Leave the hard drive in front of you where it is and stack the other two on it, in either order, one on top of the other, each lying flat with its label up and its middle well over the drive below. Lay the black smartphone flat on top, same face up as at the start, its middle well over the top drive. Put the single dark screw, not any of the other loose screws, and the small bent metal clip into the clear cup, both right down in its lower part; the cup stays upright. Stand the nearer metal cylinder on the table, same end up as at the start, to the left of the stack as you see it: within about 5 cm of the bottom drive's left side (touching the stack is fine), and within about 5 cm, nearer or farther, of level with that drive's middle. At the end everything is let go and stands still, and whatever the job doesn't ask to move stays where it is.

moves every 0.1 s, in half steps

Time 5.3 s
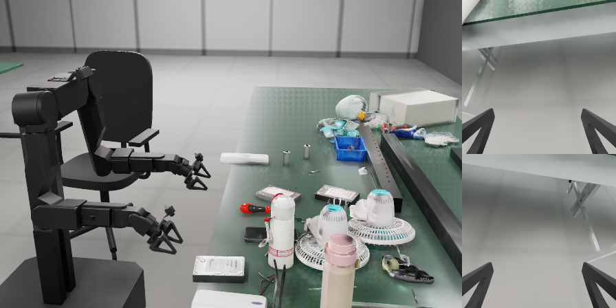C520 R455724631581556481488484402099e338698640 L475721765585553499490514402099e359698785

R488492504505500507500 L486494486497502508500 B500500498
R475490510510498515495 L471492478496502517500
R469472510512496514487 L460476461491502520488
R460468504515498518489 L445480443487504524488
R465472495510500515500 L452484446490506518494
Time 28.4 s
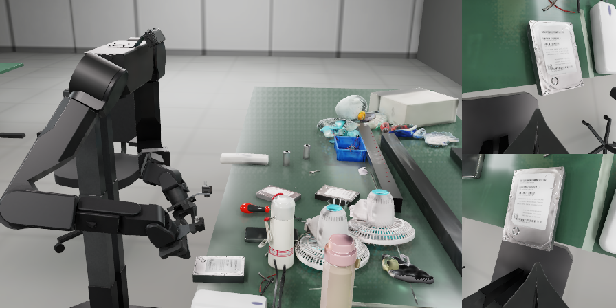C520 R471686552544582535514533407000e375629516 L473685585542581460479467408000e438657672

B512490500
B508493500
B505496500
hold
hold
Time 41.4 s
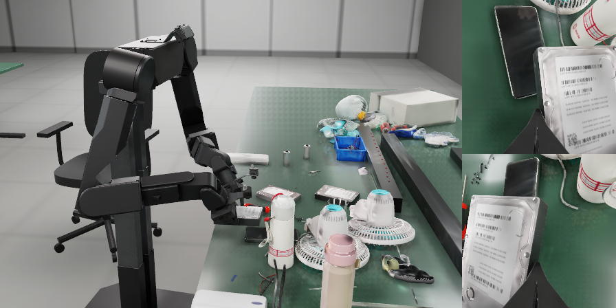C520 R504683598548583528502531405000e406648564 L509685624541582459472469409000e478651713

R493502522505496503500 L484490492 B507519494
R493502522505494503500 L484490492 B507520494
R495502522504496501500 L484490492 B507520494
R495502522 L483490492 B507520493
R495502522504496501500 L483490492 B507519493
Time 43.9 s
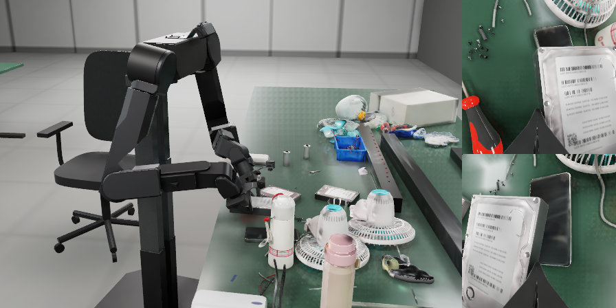C520 R516683617550583524495531405000e415648591 L524685642537582456464469412000e499651733

R497502522504496501500 L482490491 B507519494
R496502520504496501500 L482490491 B507519494
R494502521504496501500 L482490491 B507519494
R494502521505496502500 L482490491 B507519493
R495502521505496502500 L482490491 B506519493
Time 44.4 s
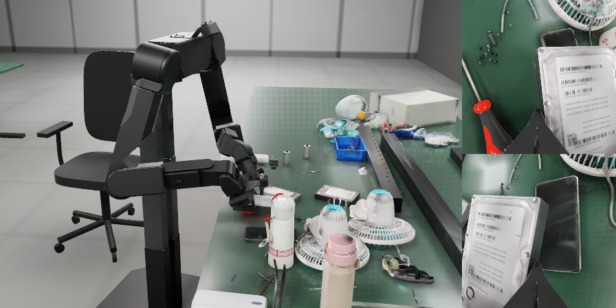C520 R519683620551583524493531405000e418648596 L527685645536582456463469412000e504651737

R496502520504496501500 L482490491 B506520494
R497502520504496501500 L482490491 B506520494
R495502521504496501500 L482490492 B507520494
R495502521505496502500 L482490492 B507519494
R495502521505496502500 L482490492 B507519494
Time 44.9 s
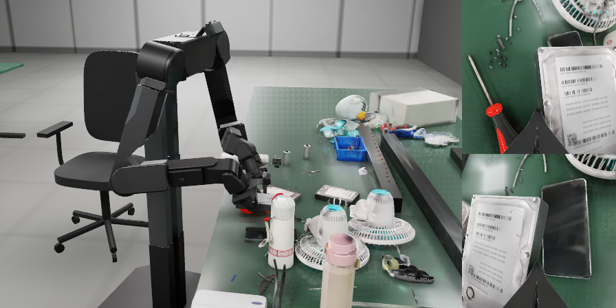C520 R522683624551583523492531405000e420648601 L529686649536582455461469413000e508651741

R497502520504496501500 L482490492 B507519494
R497502520504496500500 L482490492 B507519494
R495502521504496500500 L482490492 B507520493
R495502521504496500500 L482490492 B507520493
R495502521505496502500 L482490492 B507520493
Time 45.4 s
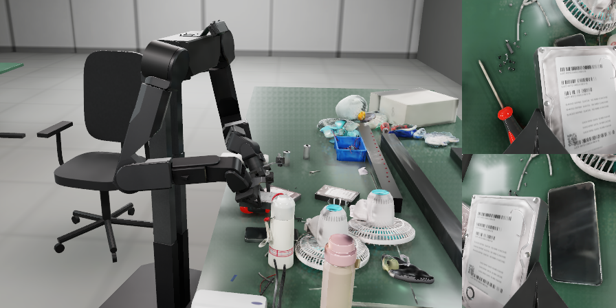C520 R524683627551583522490531406000e422648606 L533686652535582455460469414000e513651745

R495502521505496502500 L482490492 B507520494
R497502520504496500500 L482490492 B507519494
R497502520 L482490492 B507519494
R495502521504496500500 L482490492 B507519494
R496502521505496502500 L482490492 B506519494
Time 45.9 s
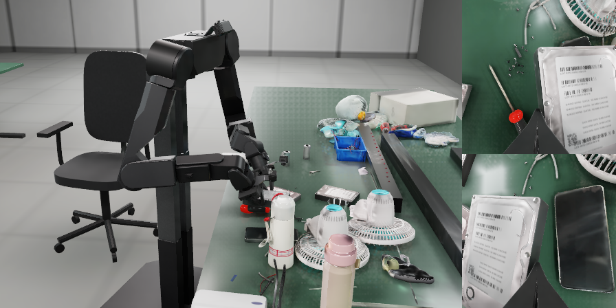C520 R527683631552583521488531406000e425648611 L536686655534582454459469414000e518651748

R496502521505496502500 L482490492 B506520494
R498502520504496500500 L482490492 B506520493
R498502520504496500500 L482490492 B507520493
R496502521505496502500 L482490492 B507519493
R496502521505496502500 L482490492 B507519494
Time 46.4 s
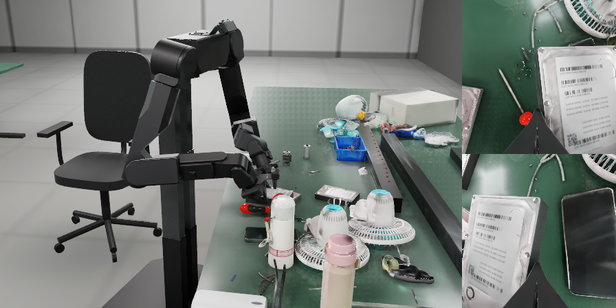C520 R530683634552583520487531406000e427648617 L539686659533582453457469415000e522651752

R498502520 L482490493 B507519494
R498502520 L482490493 B507519494
R499502522504496500500 L482490493 B507520494
R498502520 L482490493 B507520494
R496502521504496500500 L482490493 B507520494
